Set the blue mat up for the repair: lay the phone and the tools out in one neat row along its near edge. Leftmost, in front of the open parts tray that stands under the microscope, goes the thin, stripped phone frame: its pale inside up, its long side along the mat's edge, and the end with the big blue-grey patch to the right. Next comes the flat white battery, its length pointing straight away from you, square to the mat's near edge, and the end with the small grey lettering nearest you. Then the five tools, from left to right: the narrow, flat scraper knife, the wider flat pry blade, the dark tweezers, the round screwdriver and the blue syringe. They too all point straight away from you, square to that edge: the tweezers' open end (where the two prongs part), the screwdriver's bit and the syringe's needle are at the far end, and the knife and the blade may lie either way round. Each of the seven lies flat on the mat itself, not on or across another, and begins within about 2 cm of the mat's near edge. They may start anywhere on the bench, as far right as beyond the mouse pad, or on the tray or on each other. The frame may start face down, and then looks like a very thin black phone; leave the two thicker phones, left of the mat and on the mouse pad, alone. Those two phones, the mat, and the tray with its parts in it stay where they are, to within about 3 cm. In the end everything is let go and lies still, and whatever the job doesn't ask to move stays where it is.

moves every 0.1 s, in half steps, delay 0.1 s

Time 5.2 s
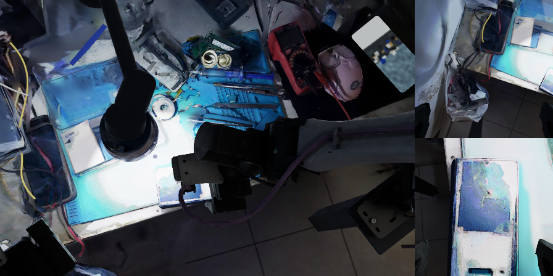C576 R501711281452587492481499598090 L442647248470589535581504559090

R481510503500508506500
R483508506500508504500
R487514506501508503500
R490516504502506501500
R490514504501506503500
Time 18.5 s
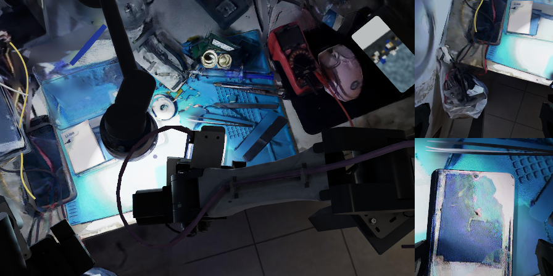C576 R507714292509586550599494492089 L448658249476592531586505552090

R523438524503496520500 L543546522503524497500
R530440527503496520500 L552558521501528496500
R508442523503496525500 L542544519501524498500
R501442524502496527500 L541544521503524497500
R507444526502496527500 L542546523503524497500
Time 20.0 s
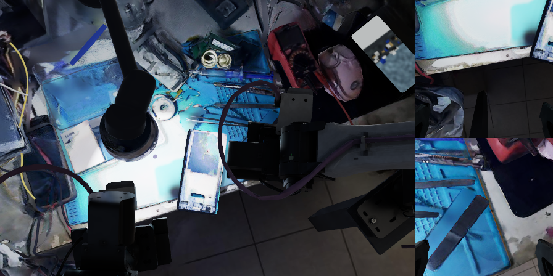C576 R541703304510587549599493492089 L471691257493596529599504511090

R514452529507494520500 L542556519497522497500
R522456530506494517500 L544560520499522497500
R538454535507494516500 L553572519497524497500
R523454529508494518500 L544560513496520499500
R499462519509494516500 L546550529501512498500
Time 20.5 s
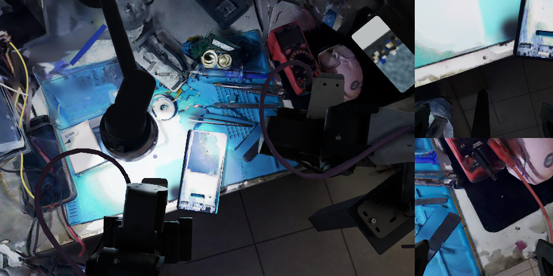C576 R553698309508587548600496491089 L481706259498597524600503495090

R482470512507494516500 L550542542503506497500
R476474512507494514500 L546538540
R474474511507496516500 L542508551
R474474511509498516500 L537476562508496497500
R474474511509498516500 L536460566508496497500
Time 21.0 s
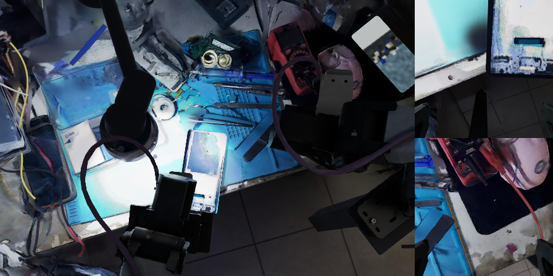C576 R554698309508587548600495493089 L488712265500597523600503491090

R474476511509498516500 L528468548
R477478510507498516500 L517484526
R481482510506500511500 L512492513493496501500
R486488507504500506500 L509496506493498501500
R491492507 L505504504495498502500
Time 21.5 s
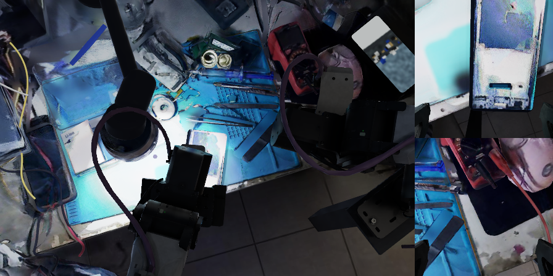C576 R552695310501586550600502494089 L494706275501596527600501491090

R496496505 L502510505495498502500
L501514509
L503514514
L502510516
L502506516
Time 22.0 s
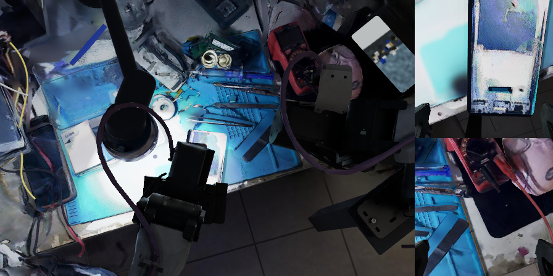C576 R551694310500586551600503494089 L494709275501597524600501491090

L501502513
L502498512
L500498511
L501498509
L501498509
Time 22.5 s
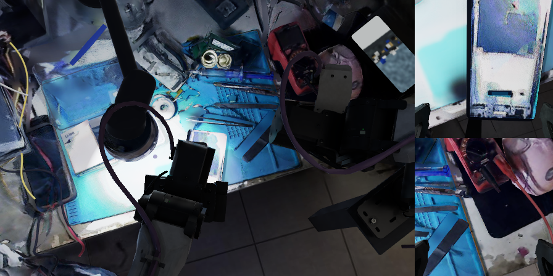C576 R551695310501586551600503494089 L494710276501597524600501491090

L501498507
L500500504
hold
hold
hold
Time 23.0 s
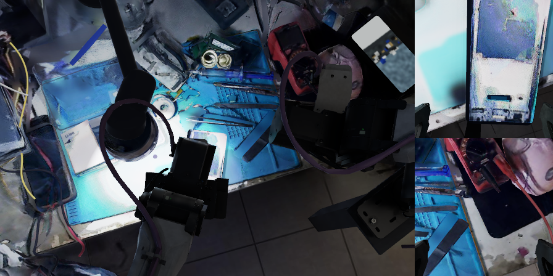C576 R551695310501586551600503494089 L494710277501597525600501492090

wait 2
L513498522504502500500
L526496543509506499500
L527496541509506499500
L527504541511506500500
L520508536511506500500
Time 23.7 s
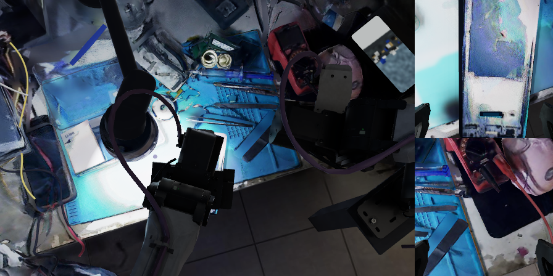C576 R551695310501586551600502494089 L498709283501596528600502490090

L521512539511506500500
L517508533511506500500
L513510522509506499500
L507512514507504499500
L503516508504504500500
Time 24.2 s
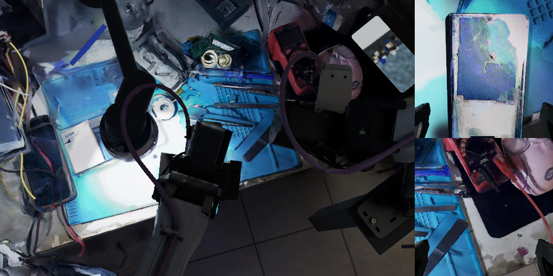C576 R551695310501586551600502494089 L500712288502595532599502489090

L501522503
L499526497
L499530493
L497530490
L497526490
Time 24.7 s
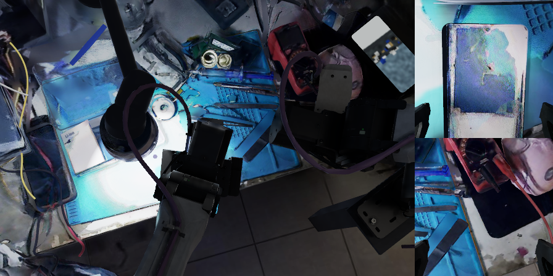C576 R551695310501586551600502494089 L501714289502594534599501489090

L497520490
L497516490
L498514488
L496514488
L496514488
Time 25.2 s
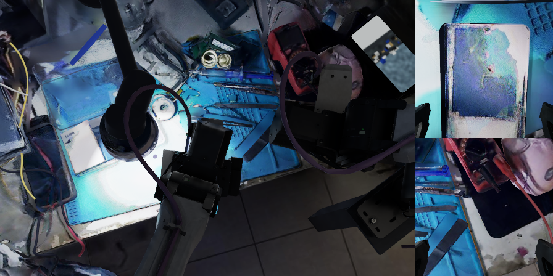C576 R551695310501586551600502494089 L501715289503594534599501489090

L497512490
L500506496
hold
hold
hold
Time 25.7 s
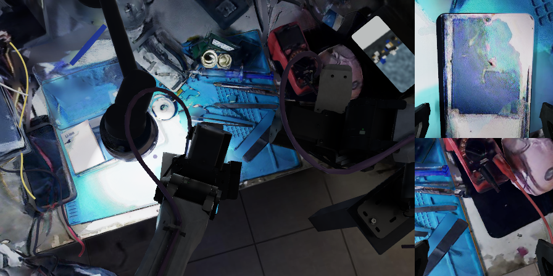C576 R551695310501586551600502494089 L500716288502594533599502487090

L501508498
L501514498
L499518497
L500516500
L501508503
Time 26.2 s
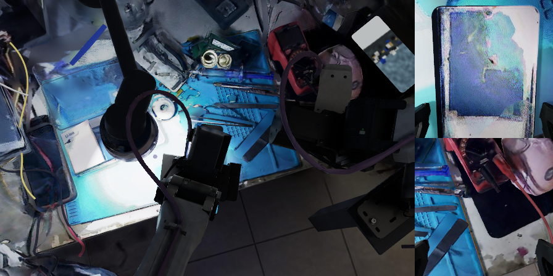C576 R551695310501586551600502494089 L500718288502594533599502487090

L501506503
L501506503
L501506503
L501506503
L501506503
L501506503
L501506503
L501506503
L501506503
L501506503
L501506503
L501506503
L501506503501500498492
L501506503501500498492
L499506502500498500484
L498506499500498500484
L499506497497498501484
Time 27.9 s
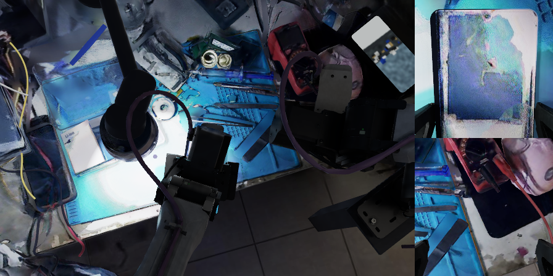C576 R551695310501586551600502494089 L501719288503594534599502487080

L498506499497498501492
L499506497497498501492
L499490497497498501492
L498474499
L499456497
L499438497
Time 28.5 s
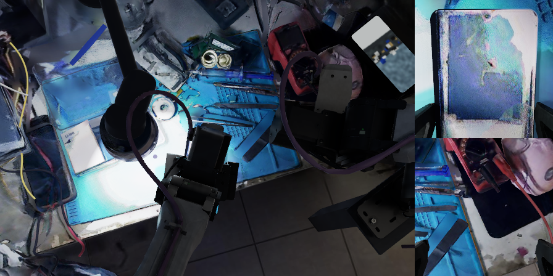C576 R551695310501586551600502494089 L501718288503594533599502487080

L498440499
L499444502
L501448507507500499490
L503446510510500497490
L503448510508500497490
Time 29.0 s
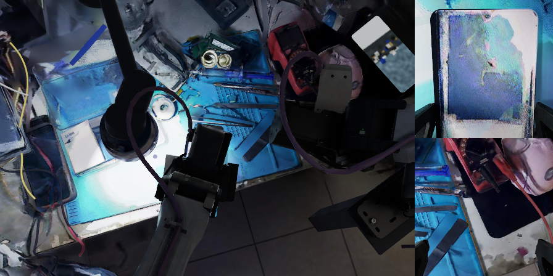C576 R551695310501586551600502494089 L500718287501596530599503487080

L503448510508500497490
L502450512510500497490
L503460514510500497490
L503478510
L500496504
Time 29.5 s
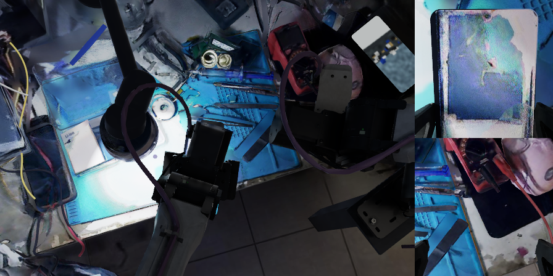C576 R551695310501586551600502494089 L500711288503594533599502487080

L498506499
L498506499
L500506500
L500506500
L500506500
L500506500
L500506500
L500504500
L498506499
L487498480499514502490
L474492462499530502490
L467486442499544502490
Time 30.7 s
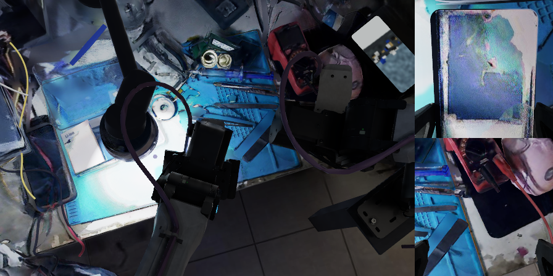C576 R551695310501586551600502494089 L499711286502595532598504482080

L463472438501550498490
L467464442503556497490
L473468438501560496490
L475476429499562497490
L474482425497562497490
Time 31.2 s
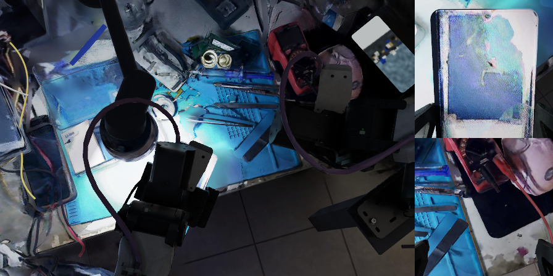C576 R551695310501586551600502494089 L490706276510594532590505456080

L472484426497564497490
L471484428495564496490
L465488436495564496490
L461492441495566496490
L457502461495566496490
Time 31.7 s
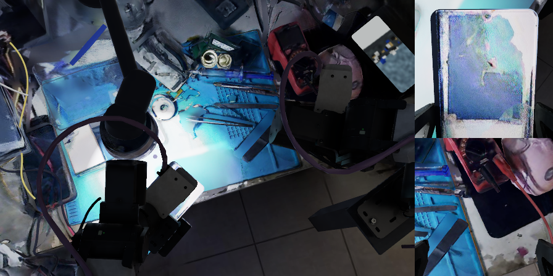C576 R551695310501586551600502494089 L480703267518595526571506430080

L458506481496566494490
L463516500497568492490
L467526513497568490490
L470540505496564490490
L470548501496560490490
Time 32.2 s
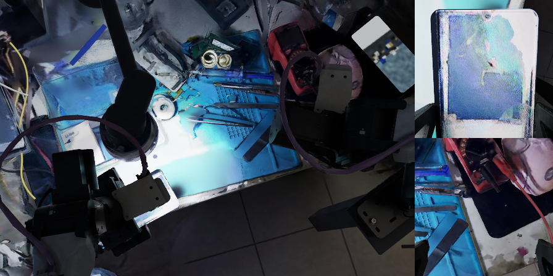C576 R551695310501586551600502494089 L468706269522596518547506412080

L486532492498544488490
L499520508498530488490
L507508525499518487490
L509506536499510487490
L511508520497506486490
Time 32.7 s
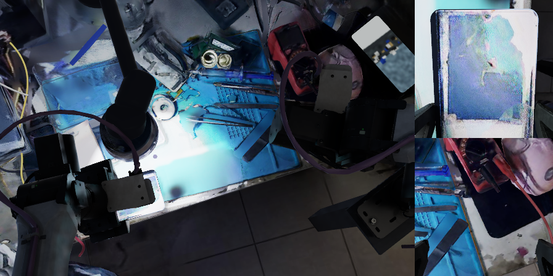C576 R551695310501586551600502494089 L462712274524596513528506404080

L517510500495504485490
L517510494495504485490
L517516494495504485490
L517520496494502487490
L517516496496502488490
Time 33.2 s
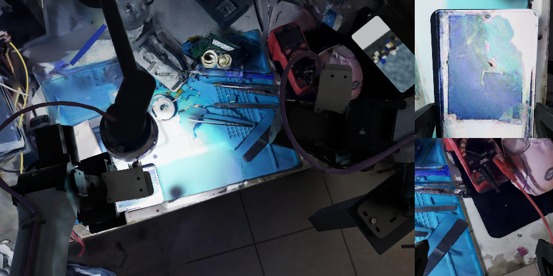C576 R551695310501586551600502494089 L461714276525596512526505404080

L515514500497502486490
L514512503497502486490
L514514503496502488490
L514514503496502488490
L514516502496502488490
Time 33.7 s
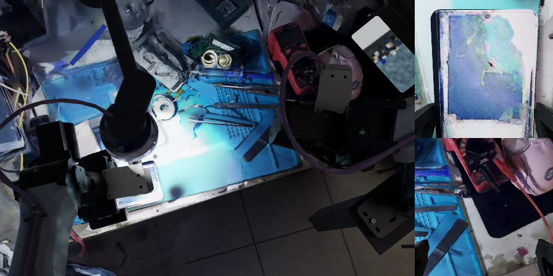C576 R551695310501586551600502494089 L461716278525596513526506404080

L516516498494502487490
L517516496494502487490
L516516491494502487490
L517516490494502487490
L518516488494502487490
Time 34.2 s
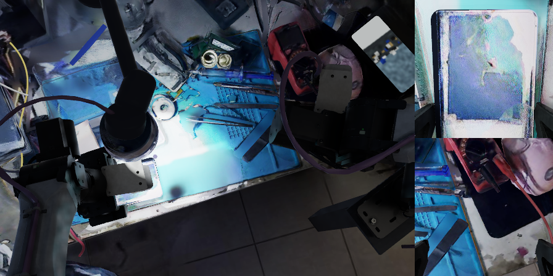C576 R551695310501586551600502494089 L461716279525596513526506404080

L518514488494502487490
L517514490494502487490
L517514490494500487490
L517512490496500490490
L517512490496500490490
L517512490496500490490
L517512490496500490490
L517512490496500490490
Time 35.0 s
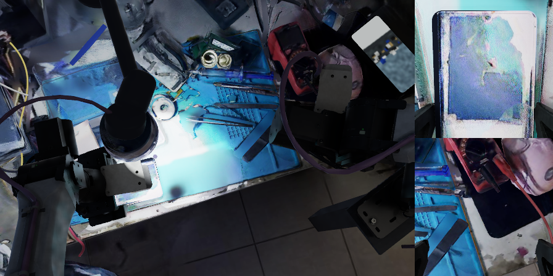C576 R551695310501586551600502494089 L461717280527596513526505404080

L515512489495502491490
L515512489495502491490
L515512489497502492490
L515512489497502492490
L512502492497500497490
L507490494500500500490
L514490486501500498490
L520492478500498496490
L521492474500498494490
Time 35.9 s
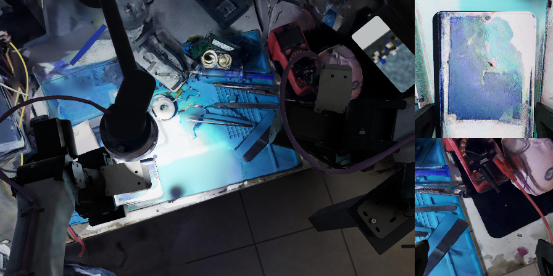C576 R551695310501586551600502494089 L461717279528595514526506404080

L520496476498498488490
L518502477496498483490
L510504485495498485490
L505504493498498488490
L497500497498498495490
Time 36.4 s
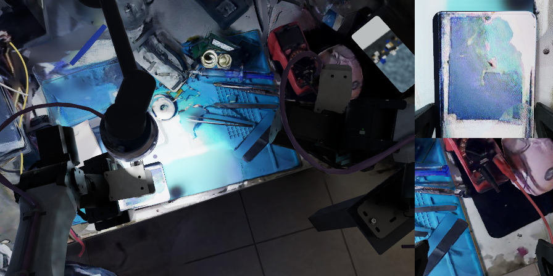C576 R551695310501586551600502494089 L464718278535593513527504404080

L496500500
L497500503
L496500505
L497500503
L497498503
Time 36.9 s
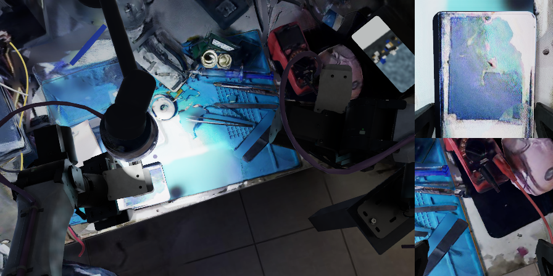C576 R551695310501586551600502494089 L464718278537592512527502404080

L495500502
L497500503
L497500503
L497500503
L497500503
L497498501
L497500501
hold
L497500501
L497500501
hold
L496500505
L495500507
L495500507
L495500507
L495500507
L495500507
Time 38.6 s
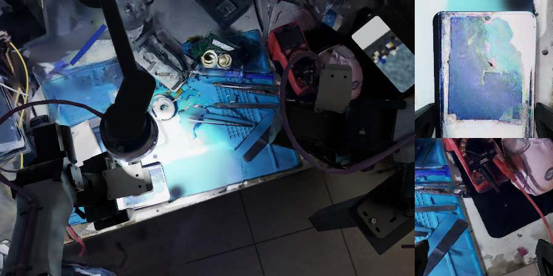C576 R551695310501586551600502494089 L464718278538592511527500404080

L495500507
L495500507
L495500507
L495502507
L495500507
L495500507
L495500507
L495500507
L495500507
L495500507504500501514
L495500507504500501511
L495502507504500501509
L498500506
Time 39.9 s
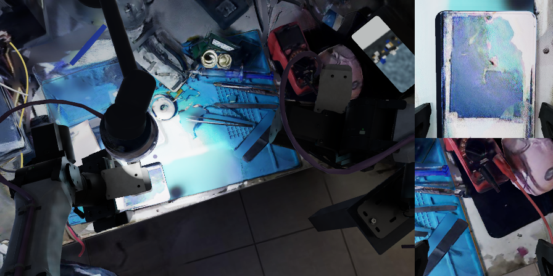C576 R551695310501586551600502494089 L463718278538592512528502404089

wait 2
L500486506503500510500
L497472514504500517500
L495468507502498516500
L497462503501498513500
L498460495499496508500
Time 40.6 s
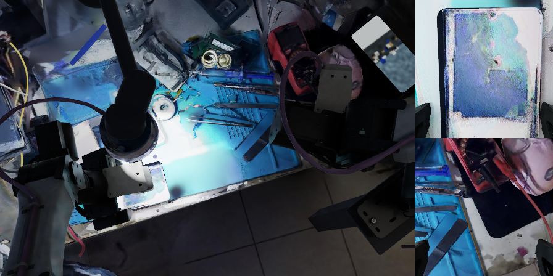C576 R551695310501586551600502494089 L463719279534593511526502404089

L500458489
L505456476
L511454461499496502500
L521454431
L530458404494498498500
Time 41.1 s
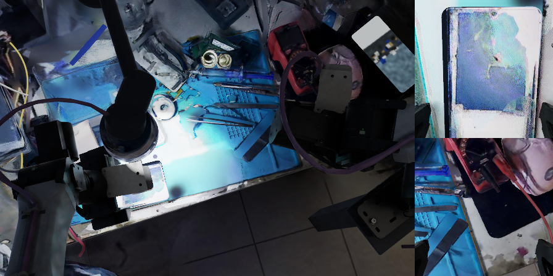C576 R551695310501586551600502494089 L462716278530594514527506404089

L529466412491498496500
L515460413490488503500
L502456410491478507500
L498456398488472508500
L470462419489468511500
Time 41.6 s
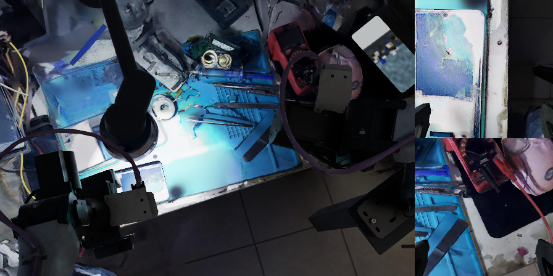C576 R551695310501586551600502494089 L464711266527595516530508405089

L441474437488462513500
L429488446485464511500
L440492474485464509500
L453488505489466511500
L460486529492468510500
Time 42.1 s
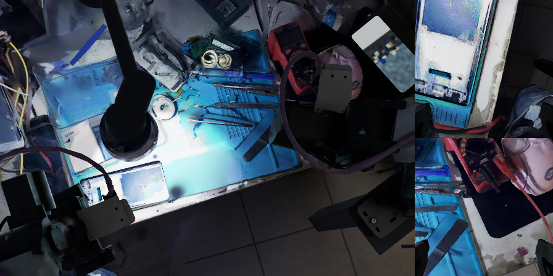C576 R551695310501586551600502494089 L452708262513597520549511413089

L475488518486434497500
L493492495483402484500
L504492478478374474500
L510492474479362468500
L511492472477354465500
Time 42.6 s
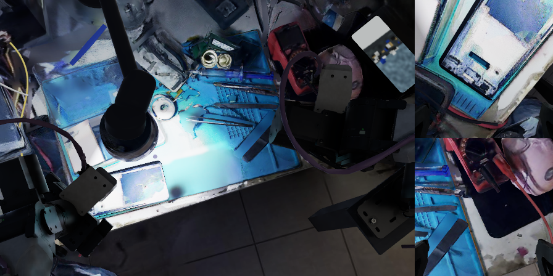C576 R551695310501586551600502494089 L447708268507598521586505449089

L513492473477352465500
L504490501484380476500
L494490530489410489500
L486488550492436499500
L486488561496450505500
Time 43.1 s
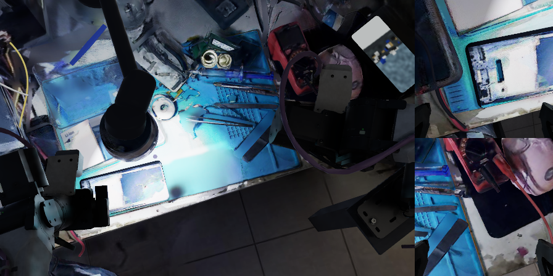C576 R551695310501586551600502494089 L445708272505598520599493510089

L484486561497456507500
L484486556498460510500
L489488532497470507500
L491488522495474507500
L492490514494476504500
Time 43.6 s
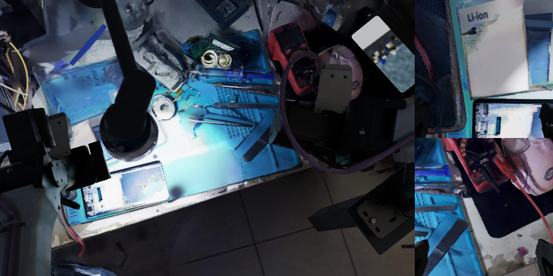C576 R551695310501586551600502494089 L441707287495597524595497531089

L493488517496478505500
L497490507494480504500
L499492502494484504500
L500490500492486503500
L501492498492488503500
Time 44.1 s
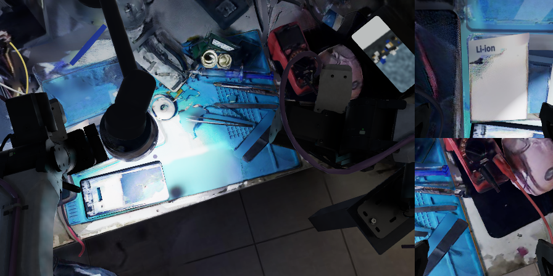C576 R551695310501586551600502494089 L439707294490596525592499540089

L501490496493488501500
L502492494493488501500
L504492491493490501500
L505492487491492501500
L507494481491494501500
